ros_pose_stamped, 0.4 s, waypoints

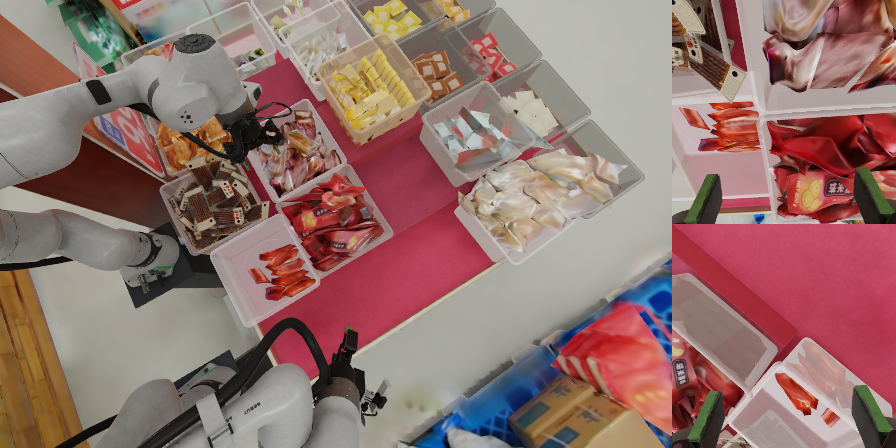R 463 -308 257, 29 36 -89, -73 -52 -44, 87. L 519 235 313, -1 -24 -97, 100 -1 0, 91. Camera 531 -180 1072, 9 19 -98, 86 -50 -2
right_pose: {position: {x: 0.4634, y: -0.3077, z: 0.2573}, orientation: {x: -0.869, y: 0.435, z: -0.050, w: 0.229}}
right_gripper: {position: 0.0872}
left_pose: {position: {x: 0.5192, y: 0.2353, z: 0.3133}, orientation: {x: 0.706, y: 0.698, z: -0.087, w: 0.083}}
left_gripper: {position: 0.0906}

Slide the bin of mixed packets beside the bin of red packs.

right_pose: {position: {x: 0.4633, y: -0.3078, z: 0.2573}, orientation: {x: -0.869, y: 0.435, z: -0.050, w: 0.230}}
right_gripper: {position: 0.0867}
left_pose: {position: {x: 0.5153, y: 0.2394, z: 0.3143}, orientation: {x: 0.702, y: 0.702, z: -0.084, w: 0.084}}
left_gripper: {position: 0.0908}
